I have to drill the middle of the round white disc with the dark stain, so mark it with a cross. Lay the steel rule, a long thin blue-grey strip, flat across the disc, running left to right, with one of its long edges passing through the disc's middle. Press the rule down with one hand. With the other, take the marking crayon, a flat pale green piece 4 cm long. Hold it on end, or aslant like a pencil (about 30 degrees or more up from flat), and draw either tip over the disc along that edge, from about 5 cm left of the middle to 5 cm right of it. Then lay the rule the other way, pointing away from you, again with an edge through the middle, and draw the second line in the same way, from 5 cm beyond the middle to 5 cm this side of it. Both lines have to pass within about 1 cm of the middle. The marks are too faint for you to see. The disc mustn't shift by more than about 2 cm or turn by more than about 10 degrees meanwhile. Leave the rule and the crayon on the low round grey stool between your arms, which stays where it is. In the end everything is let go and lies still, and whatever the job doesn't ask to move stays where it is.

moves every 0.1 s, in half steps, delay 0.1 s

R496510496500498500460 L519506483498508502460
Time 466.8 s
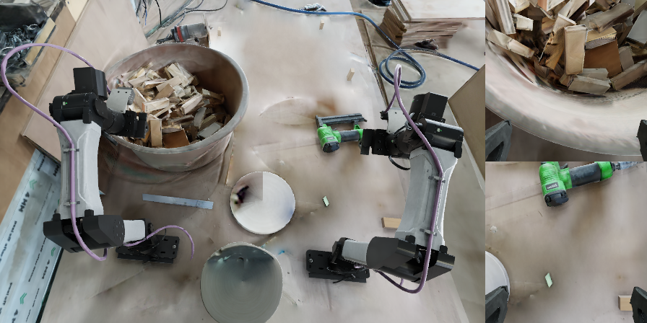C562 R604661352504588548599501490090 L426661365505588547599500490090

R494522492502496500460 L536512466496514506460
R489532489504494500479 L553516447495520508479
R487530487506494500500 L558512434495522510500
R485522491510492499500 L556514428493520512500
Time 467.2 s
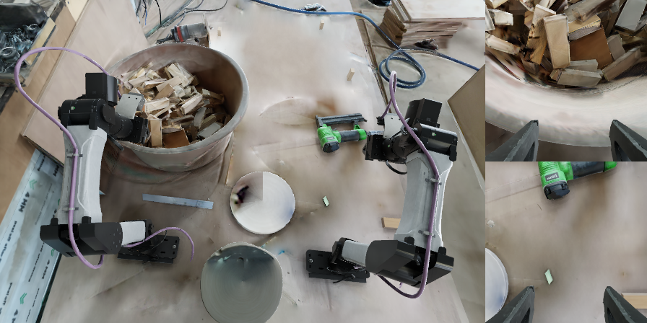C562 R603666350503589546599502490050 L433663360508589545598501480050

R488510499510492499500 L535514448493512508500
R486514501510490499500 L531518448491510511500
R484518501510490499500 L535520446491510511500
R480528495510488499500 L550522433491516513500
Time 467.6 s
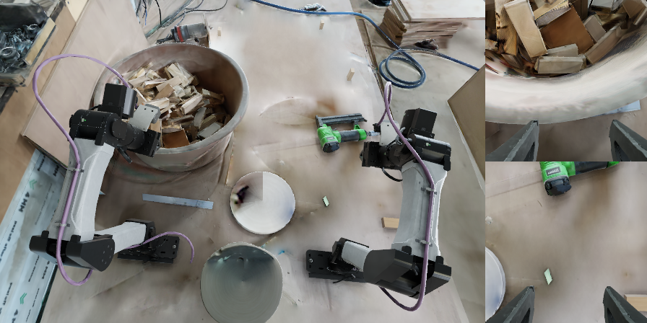C562 R602670348503588547600502491050 L442665352510591541594505468050

R482516499510490499500 L531514446493508510500
R482516499510488499500 L523518450493508510500
R480520501512488501500 L527524450491510515500
R478528495510488501500 L535530446491516515500
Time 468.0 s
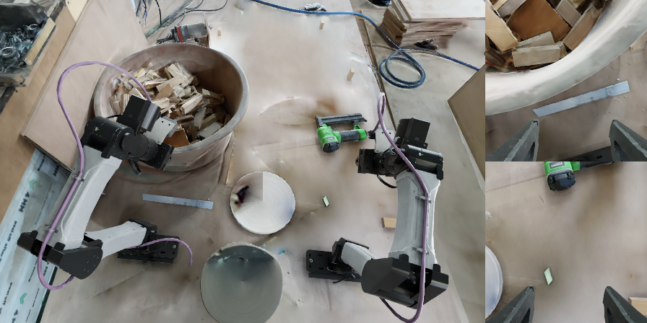C562 R600675346502587549600501494050 L451668344510592537589508456050

R476534494510486501500 L536536444491522517500
R474536494512486499500 L533542448489524519500
R478524499512488499500 L516530465493514516500
R478526499512486499500 L514534473493518516500
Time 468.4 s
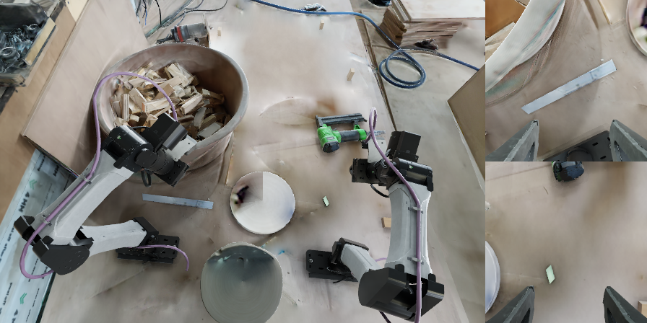C562 R598683343500587550600502498050 L460673335510595529579510439050

R478530499514486501500 L515544477491524519500
R473546492512484501500 L517558477489534523500
R471548490512484501500 L521560483489540521500
R472544494512482501500 L517560491489542519500
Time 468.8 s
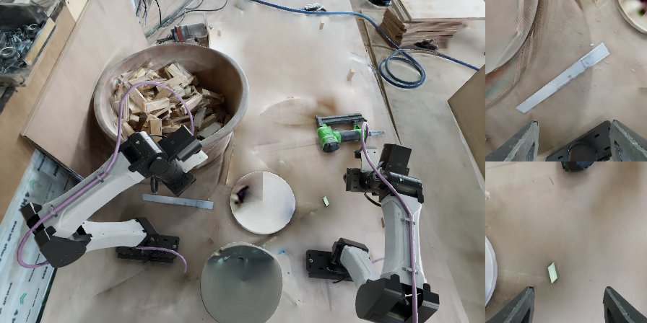C562 R595691340497586552600502502050 L463681331505597522568513428050

R472544496514482501500 L516560495489546519500
R474546496514482501500 L514564499487550519500
R474546496514482499500 L512566499485552517500
R476546498514482499500 L510566503485552517500
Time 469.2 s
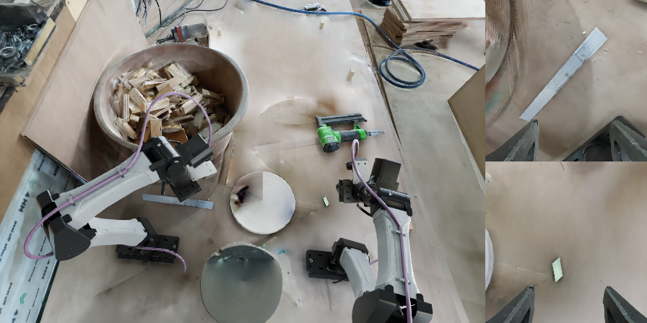C562 R592700337494584554600502507050 L465691330499599515550514414050

R476546500514482501500 L508566503485554515500
R480548499514482501500 L506566506485554515500
R482548501516482501500 L503568508485552517500
R486526507514486501500 L500544506489538511500
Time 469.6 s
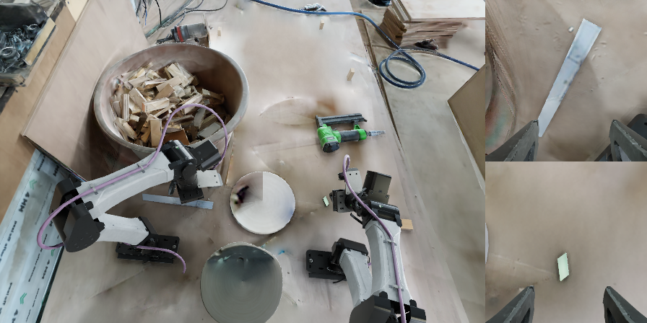C562 R589710334490583555599502514050 L467702331493599509525511404050

R491522509514486501500 L500540504491536511500
R495518512516488499500 L498536504491532509500
R494528506512488501500 L496542502489532513500
R492518504510488501500 L494532500491522511500
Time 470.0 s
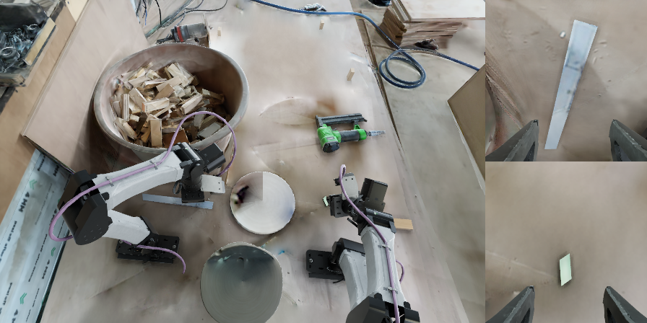C562 R588716333488580558598501518050 L468709332490599506507507401050

R495510508510490501500 L494526500493520508500
R493508510512490499500 L492520499493518508500
R492512506510490501500 L490524497493516510500
R494512504508490501500 L488524497491516511500
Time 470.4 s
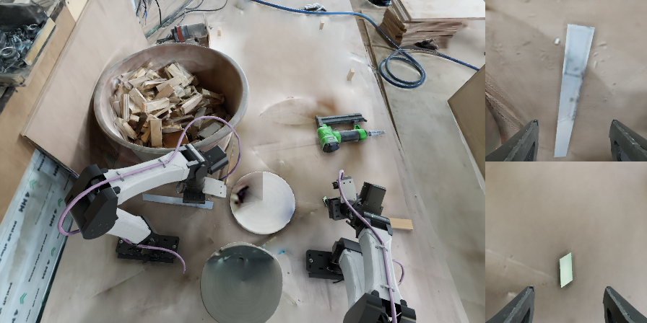C562 R588720333487579560598501521050 L469713333488599505497504400050

R494510506508492501500 L488522497493514510500
R494510506508490501500 L488520497493514510500
R492512504506492502500 L488520497493514510500
R494506504506492502500 L486514497495510510500
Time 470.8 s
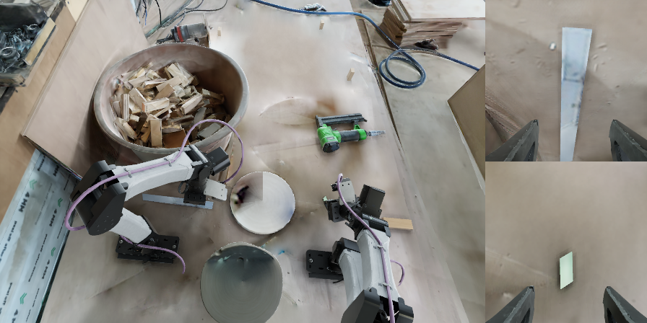C562 R588722333486578560597500523050 L469716334486599503490502400050

R492502504506494502500 L486508495495506508500
R494498504506494502500 L484504495497504508500
R494498504504496502500 L484504493497502508500
R494498504504496502500 L484504493497502508500
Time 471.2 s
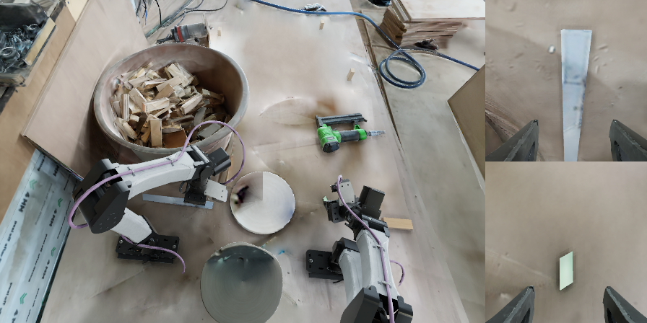C562 R588723333485578561597500524050 L469717334485599503487501401050

R494498504504496502500 L484504493497502508500
R494498502 L486502493496502506500
R496498500 L488502493496500506500
L490500495
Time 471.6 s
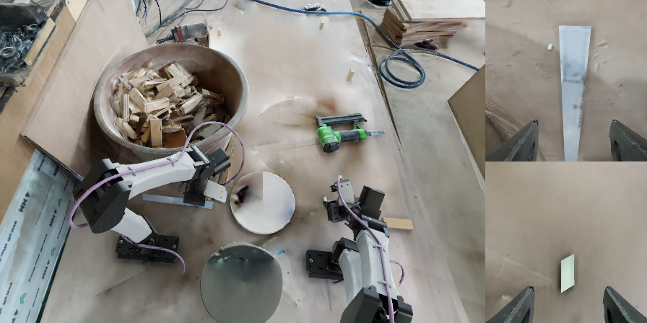C562 R588723334484577562597500525050 L468718334484599503486501401050

L494500496
L496500498
hold
hold
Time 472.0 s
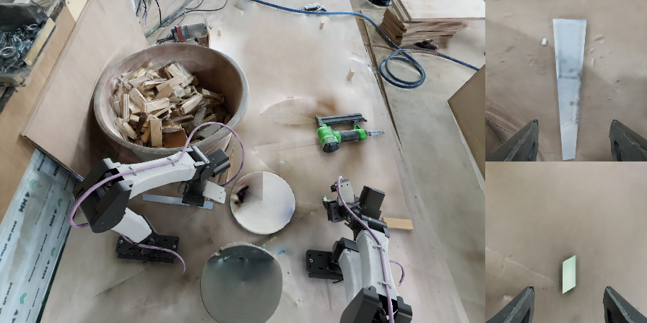C562 R587722334483576562597500526050 L467718333482598502486499401050

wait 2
R498508502 L496508502
R498514504 L492518503
R497522508 L484534507
R497528512 L485546511502504496500
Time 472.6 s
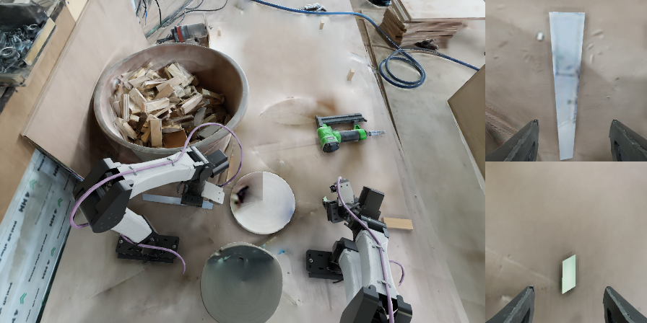C562 R587724334483577562597500526050 L465719332481598500488498401050

R499518512 L495534514504504496500
R503514516 L501532516504506494500
R505510518504506498500 L505528518506504494500
R505514516504504498500 L499532516506504494500
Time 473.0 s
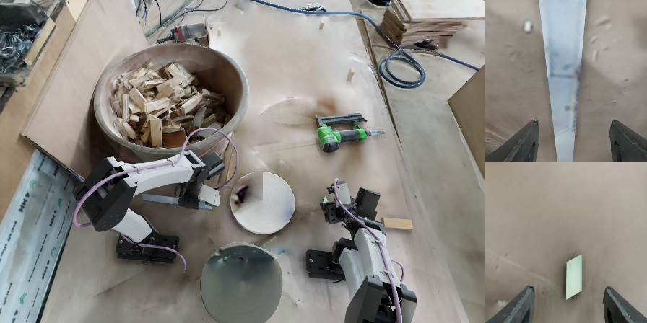C562 R586728334482577561596501527050 L462725333480598499487497401050

R505512510 L501522514504504496500
R507508510502504496500 L505518514506504494500
R507504512504504496500 L507516514506502494500
R504508508 L503520510504502496500
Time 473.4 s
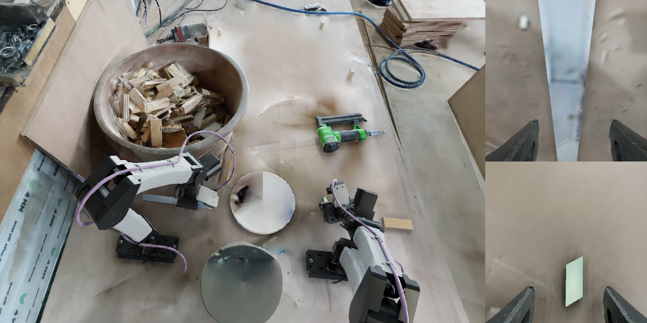C562 R586730335482577561596502527050 L460729333480598500487497401050

R504510506 L503518510504502496500
R504512504 L503518512504502496500
R504510506 L503518510504502496500
R504506508 L505514512504502496500
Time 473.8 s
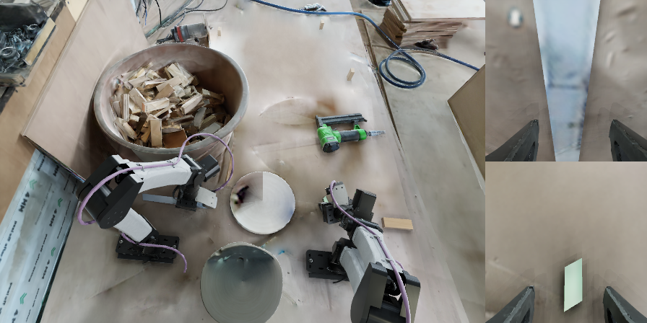C562 R586732335482577562596501527050 L459732333481598500487497401050

R504502508 L507508510504502496500
R504500506 L509502509504502496500
R504500504 L506502508504502496500
R504502502 L506502508
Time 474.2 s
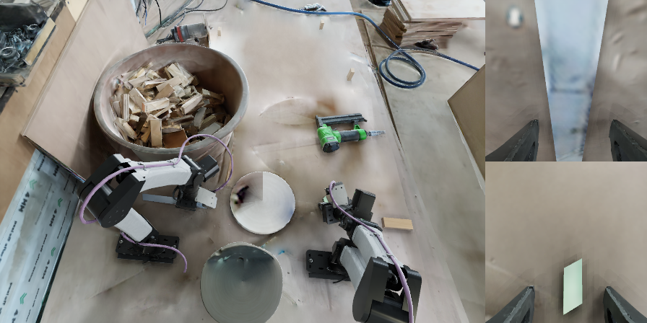C562 R586733335482577562596501527050 L459733334481598500486497401050

R504502502 L506500506
L506500506
L504500504
L504498502
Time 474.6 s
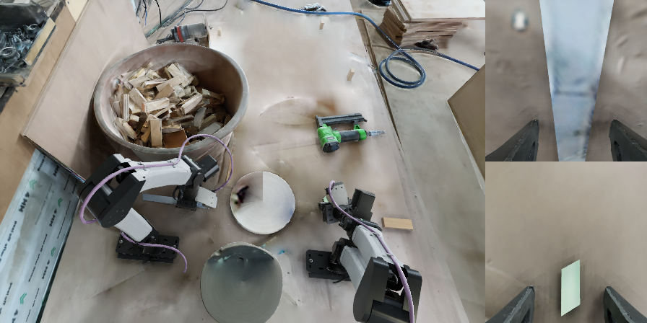C562 R587733336483577562597500526050 L459733335482598501486498401050

hold
hold
hold
R498500500498500500460 L500500500500500500460
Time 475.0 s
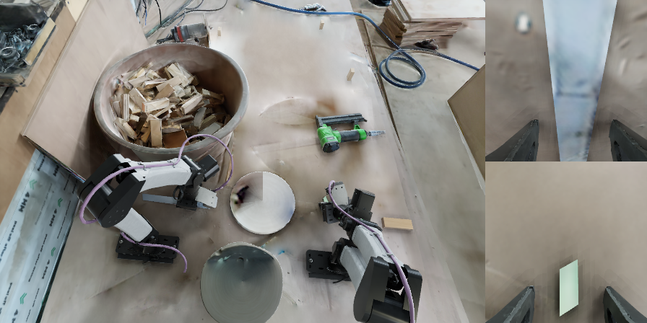C562 R587733336484577562597500525050 L460733335482598501486499401050

R498502498498500500460 L500502500500500500460
R500502498498500500470 L500502500500500500470
R502500500500500500488 L500502500500500500489
R502502498498500500489
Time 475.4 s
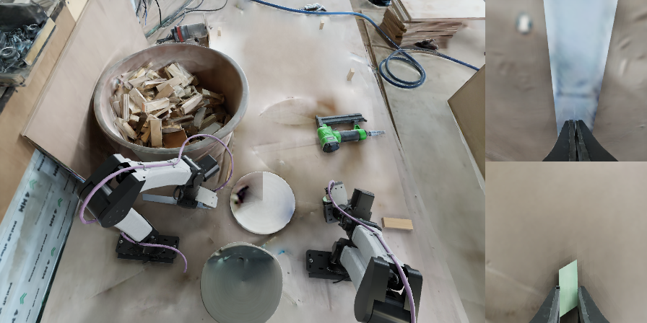C562 R587733336484577562597500525012 L460733335482598501486499401001

R502500500500500500489
R502500500500500500489
hold
L500502500500500500540
L500502500500500500540
L500502500500500500528
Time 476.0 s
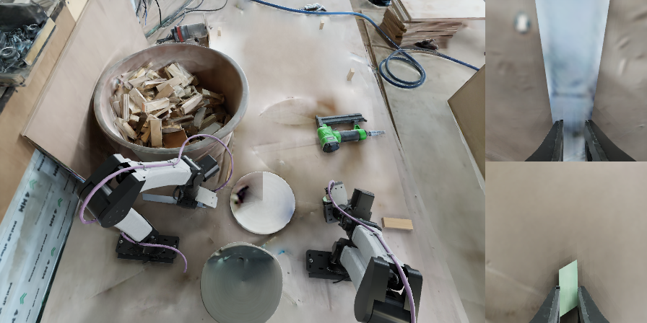C562 R587733336484577562597500525012 L459733334482598501486498401027

L504502504
L504502504
L504502506
L504502504
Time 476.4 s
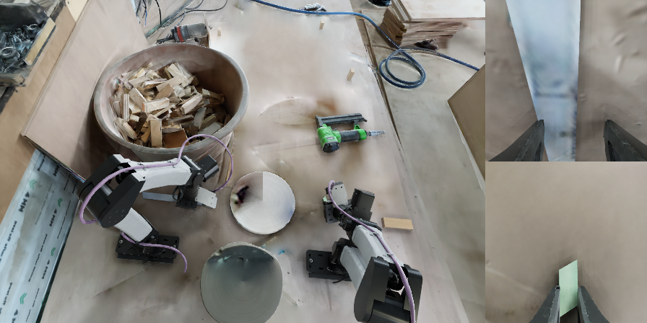C562 R587733336484577562597500525012 L459733334482598501486498401042

L504502504
L504502504
L504502504
L504504502
L502506502
L502508500
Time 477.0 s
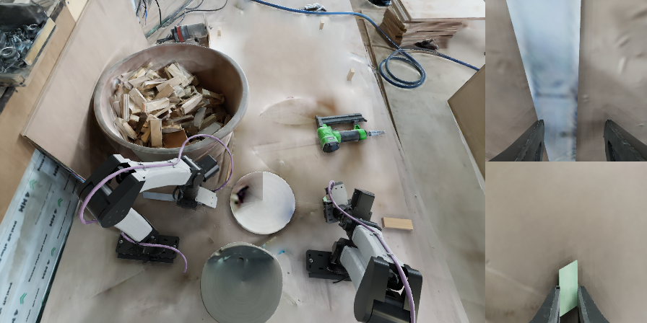C562 R587733336484577562597500525012 L459733335482598501486499401042

L500508500
L500510498
L500512498
L500512500
L500512500
L500512498
L500512498
L500512498
L500512500
L500512500
L500512498
L500500498
L500490500
L504484504
L509478511
L511478517500498500500
L511484519
L501490508
L494498500496498504500
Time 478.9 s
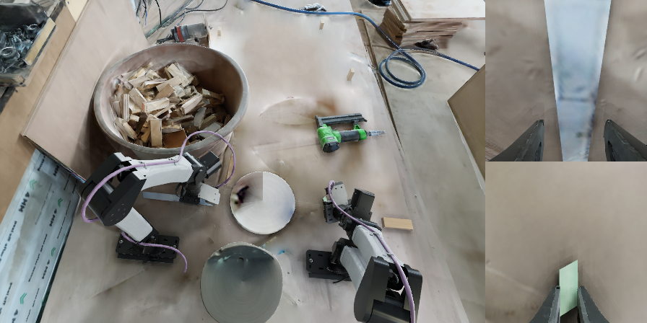C562 R587733336484577562597500525012 L462732338484599503486501401042

L494502498
L494502498
L494506498
L492506497
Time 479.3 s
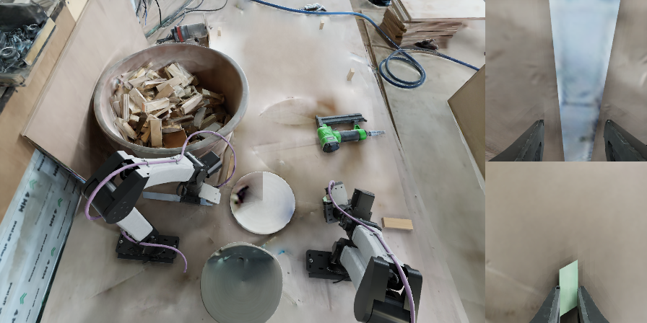C562 R587733336484577562597500526012 L462733338484599503486501401042

L490508495
L490508493
L490504495
L490504495
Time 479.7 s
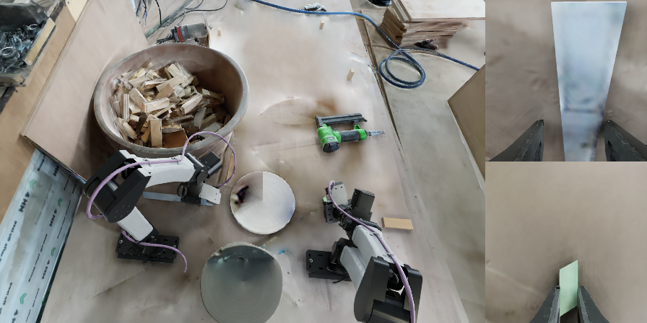C562 R587733336484577562597500526012 L463734338484599503486501401042

L490504495
L490504495
L490504495
L490504495
L490504495
L490504495
L490502495496498504460
L490500495496498504460
L492500497498498502473
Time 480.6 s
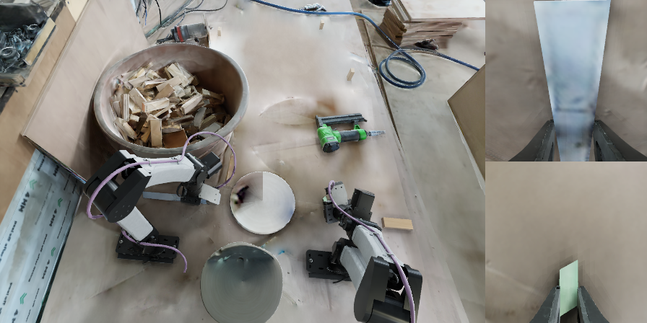C562 R587733336484577562597500526012 L462734338483599502486500401027

L492500499498498502474
L492500499498498502474
L492500499
L492500499
L492500499
L492500499
L492500499
L492500499
L492500499
R500478500492500503490 L501480492
R500458500486500505490 L513460487
R496450500478500507490 L533440484
R494454496472500508490 L553424485
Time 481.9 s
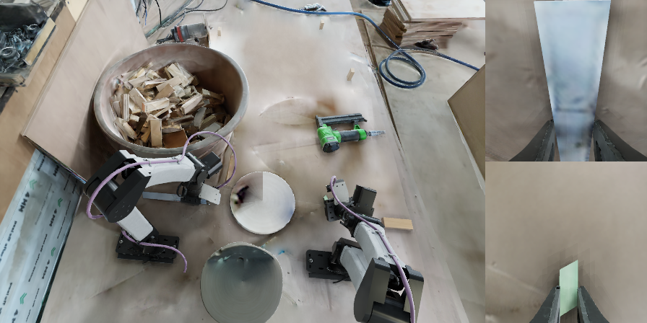C562 R587729337483579559597502525012 L463732338483598502486499401027

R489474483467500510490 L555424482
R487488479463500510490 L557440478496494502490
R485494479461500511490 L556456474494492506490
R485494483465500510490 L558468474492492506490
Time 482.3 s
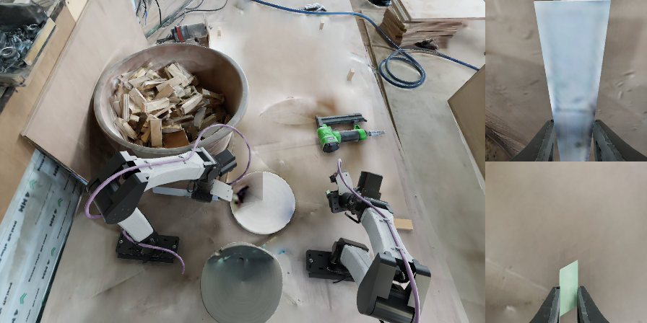C562 R587722338479585549596509525012 L475723338485599506484503401027

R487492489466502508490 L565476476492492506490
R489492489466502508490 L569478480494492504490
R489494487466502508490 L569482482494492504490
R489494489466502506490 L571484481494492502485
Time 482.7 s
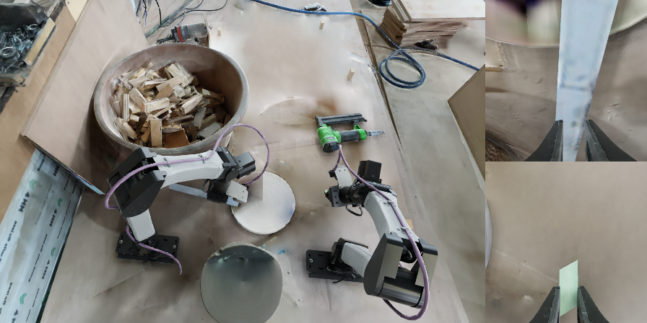C562 R585721339474590535596518523012 L488721336484599505484502401008

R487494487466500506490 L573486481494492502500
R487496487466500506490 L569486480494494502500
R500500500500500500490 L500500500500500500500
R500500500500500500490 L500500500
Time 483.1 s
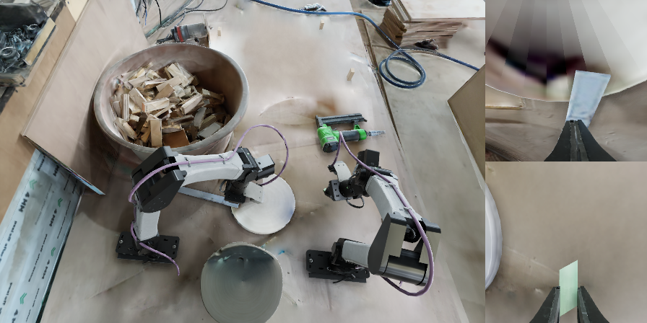C562 R584719340471593523595525520012 L501722336485599505484503401000

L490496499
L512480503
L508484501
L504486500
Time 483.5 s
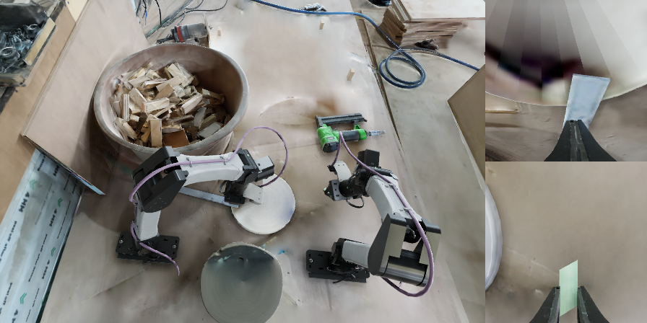C562 R584719340471593524595524521012 L499723336484599504484502401000

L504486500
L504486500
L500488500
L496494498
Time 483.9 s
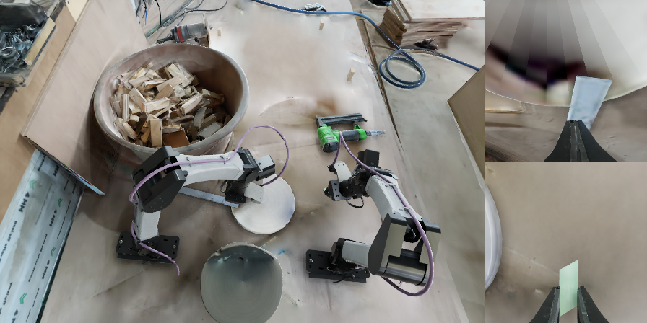C562 R584719340471593524595524521012 L501722336485599505484503401000

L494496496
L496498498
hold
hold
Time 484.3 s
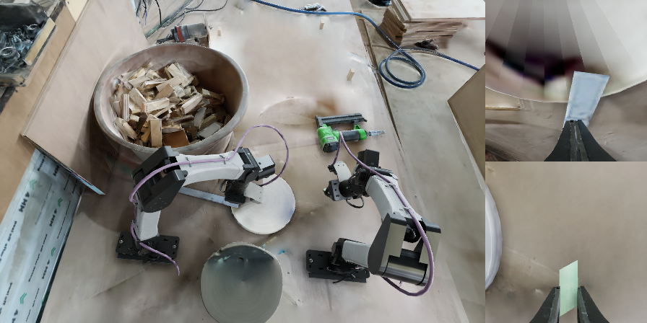C562 R584719340471593523595525521012 L500721336484599504484502401000

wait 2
L486500503500502498540
L472502506500504496540
L448504509500510496535
L431500514500512494511
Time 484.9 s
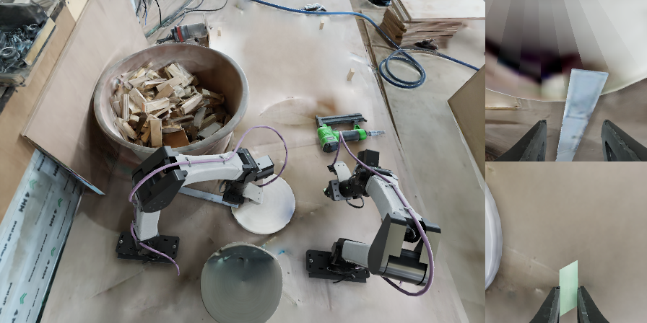C562 R584719339471593523595525520012 L497722335483598504483501401041

L427496521499516490505
L429498521499518490500
L431508520499520490500
L437514516499520490500
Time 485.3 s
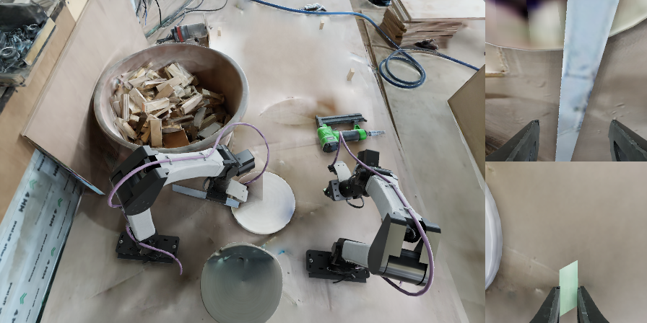C562 R584719340471593523595525521012 L484722338484599503479499402049

L457512511499518492500
L477520510501516492500
L489526509501512492500
L486532507501508492500
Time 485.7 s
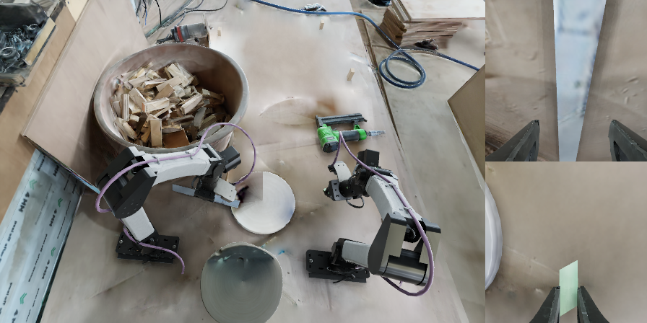C562 R584719340471593523595525521012 L477725340486599502473499404049

L486528507501506492500
L492522506502506494500
L498514506502506494500
L500516504502504494500
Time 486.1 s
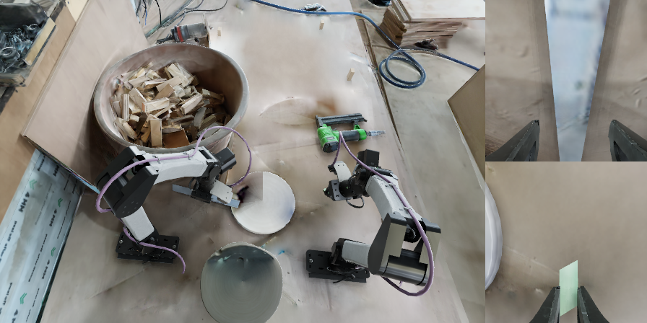C562 R584719340471593523595525521012 L474729341487599503471499404049

L498520500
L496524498
L498526498
L498524496
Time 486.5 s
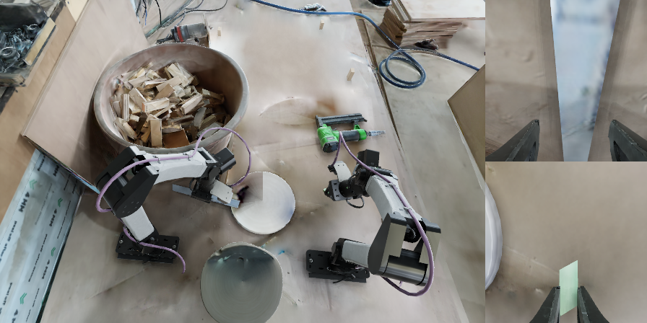C562 R584719340471593523595525521012 L475730341489599504470501405049

L496520494
L494516494
L494514494
L494512494
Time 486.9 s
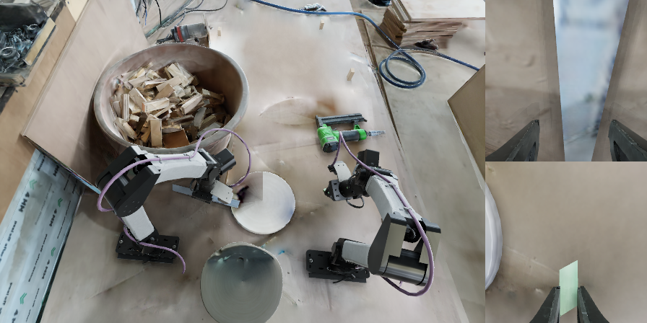C562 R584719340471593523595525521012 L475731342489599505470501405049

L494512494
L496510494
L498508496
L500504496
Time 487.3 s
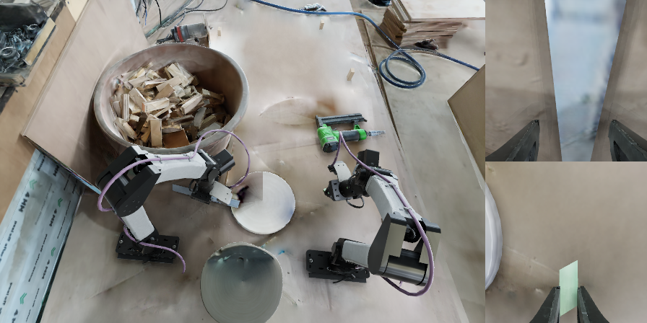C562 R584719340471593523595525521012 L474732341489599504470501405049

hold
hold
hold
hold
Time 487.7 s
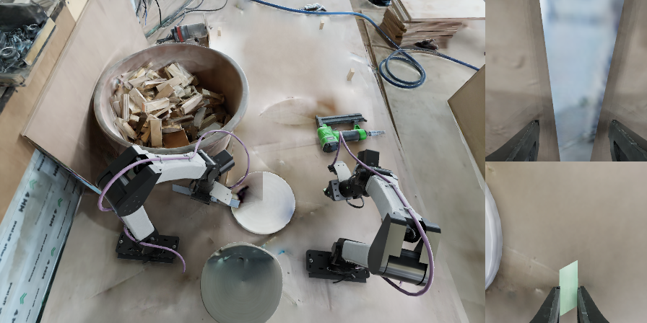C562 R584719340471593523595525521012 L474733341489599504469500405049

hold
L500500500500500500460
L500500500500500500460
L500500500500500500470
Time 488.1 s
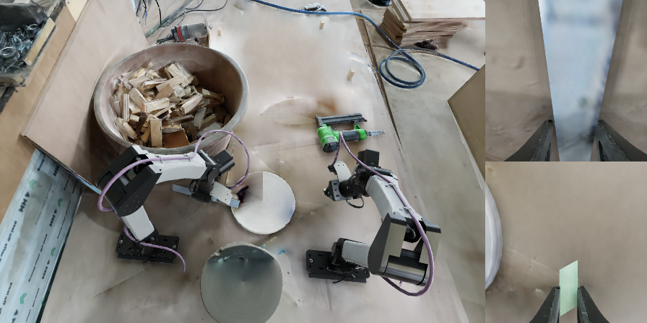C562 R584719340471593523595525521012 L474733341489599503469500405028

L500498502500500500475
L500498502500500500475
L500498502500500500475
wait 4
R496498500494500502490 L510482497500496502490
R490498501490500503490 L518464493500494502490
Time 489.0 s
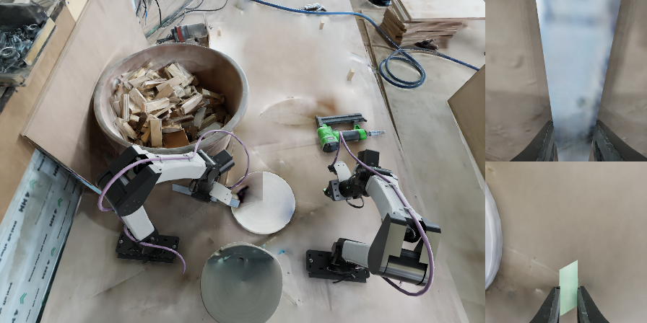C562 R584719340471593523595525520012 L474733341489599503469500405026

R482496501482500505490 L543450489502490504490
R474496498476500506490 L563446484502488504490
R478498493478500505490 L555458482500486504490
R477498489476502506490 L553478481499484508490
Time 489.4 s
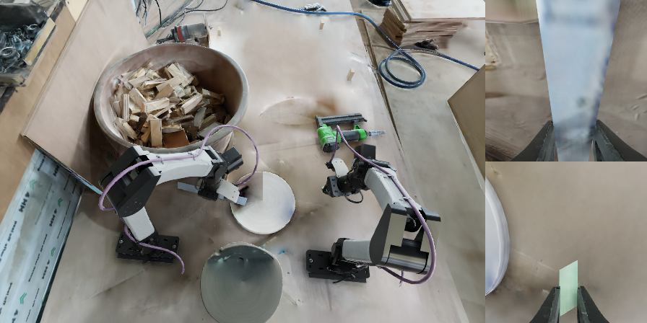C562 R582718342469594517594528520012 L482726340490599504471501404026

R477498485472502508490 L557490478499482510490
R477498487474502508490 L555494482499484508490
R477496487474502508490 L565492482502486504490
R473494486472502508490 L567492482502484504490
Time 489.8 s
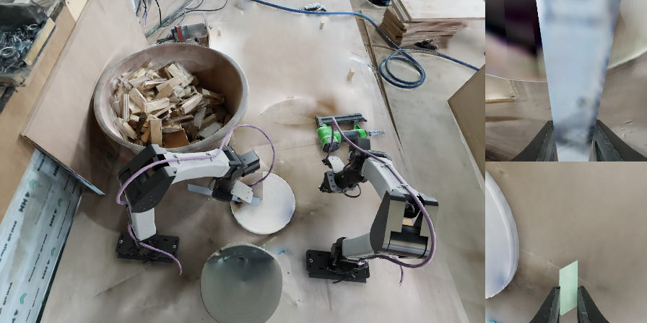C562 R580718342467594507593531516012 L492725338486599503475499403026

R473494486474500508490 L561492484500486504490
R471496486473500510490 L569496484500486506490
R471496482471502510490 L569494482500484506490
R473496482473502510490 L559494484500486506490
